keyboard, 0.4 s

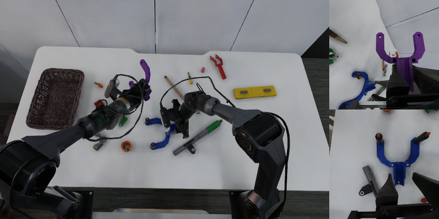R 62 848 309, -26 96 -7, -25 0 97, 56. L -60 708 397, 43 54 72, 45 -82 35, 36. Camera 903, 2 91 41, 100 -3 0

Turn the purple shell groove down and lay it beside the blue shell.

L> d32 r65 s43 q4 l27 x36
